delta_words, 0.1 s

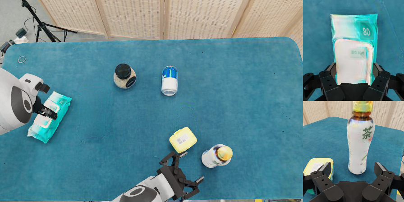R 119 763 53, 76 44 47, 53 0 -85, 85. L -448 828 261, 2 100 -1, 92 -2 -39, 69. Camera 884, -3 94 35, 100 3 0

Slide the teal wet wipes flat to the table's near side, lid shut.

R left 23 up 9 away 7 tipnear 5 tipleft 8 close 1 L right 28 up 6 near 26 tipaway 1 cw 10 tipleft 1 close 19
